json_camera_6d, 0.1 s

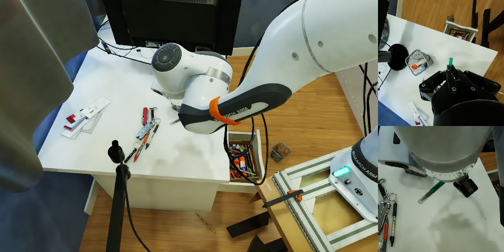R 15 -49 806, 19 27 94, 32 89 -32, 10. Camera 800, 0 -57 -83
{"arm": {"position": [0.015, -0.049, 0.806], "rotation": [0.927, -0.365, -0.080, 0.323, 0.890, -0.323], "gripper": 0.010}}

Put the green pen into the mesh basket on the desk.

{"arm": {"position": [0.005, -0.087, 0.801], "rotation": [0.808, -0.576, -0.122, 0.531, 0.802, -0.273], "gripper": 0.000}}
